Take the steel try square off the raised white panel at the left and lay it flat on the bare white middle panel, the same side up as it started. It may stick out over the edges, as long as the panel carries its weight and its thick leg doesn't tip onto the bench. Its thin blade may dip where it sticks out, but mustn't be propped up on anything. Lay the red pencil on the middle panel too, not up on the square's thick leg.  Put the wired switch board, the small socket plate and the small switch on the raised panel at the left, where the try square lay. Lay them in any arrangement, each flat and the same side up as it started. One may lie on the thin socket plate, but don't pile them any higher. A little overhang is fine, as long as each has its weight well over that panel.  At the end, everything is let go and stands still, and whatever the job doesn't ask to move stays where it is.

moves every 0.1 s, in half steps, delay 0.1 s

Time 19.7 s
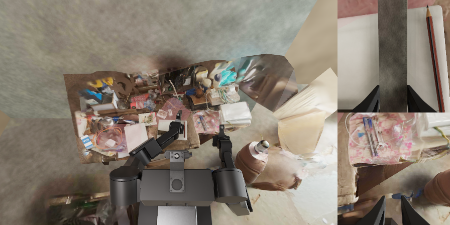C556 R573788395501575566600501498019e595776291 L507812422506593535598501482031e446761358

L506516494
L503514493
L500512493
L502512492
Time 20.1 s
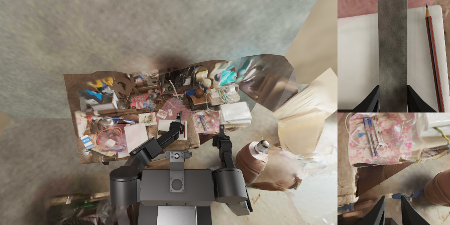C556 R573788395501575566600501498019e595776291 L508812422506593535598501482031e447761358

L502512492
L500512493
L500510493
L501506494
L501504497
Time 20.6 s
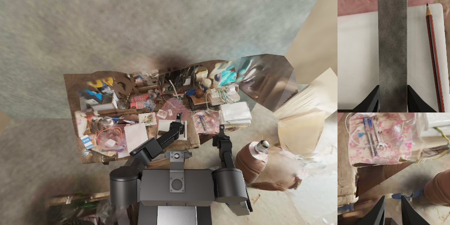C556 R573788395501575566600501498019e595776291 L508813422506594535598500482031e447761358

hold
L501504497
L501504497
hold
L502502499498502501538
L502502499498502501538
L500500500500500500533
L496502500501500502512
L496500500
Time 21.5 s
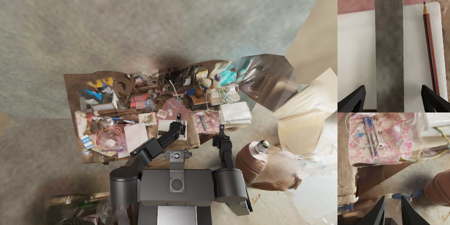C556 R573788395501575566600501498019e595776291 L509813421507594534598499482067e447761358

L496500500
L496500500
L498482501
L498464501
L481446512503494501500
L462430526506486501500
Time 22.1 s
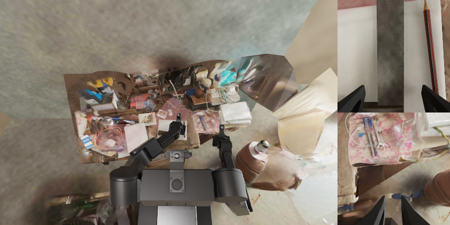C556 R573788395501575566600501498019e595776291 L507809420506595531599499485068e445760359

L426446547506484501500
L403470557504486502500
L379490560500482504500
L376492562500478504500
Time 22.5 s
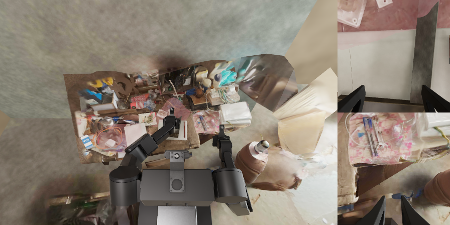C556 R573788395501575566600501498019e595776291 L491802429500594534600502493068e438756361

L378494561500478504500
L379494560499478503500
L378494561498476504500
L375494560499476506500
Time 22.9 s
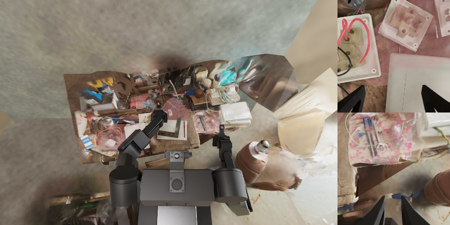C556 R573788395501575566600501498019e595776291 L470801441494594533600504507068e429751363

L393496551500480504500
L405500541499482503500
L441516523497488502500
L467526511498492501500
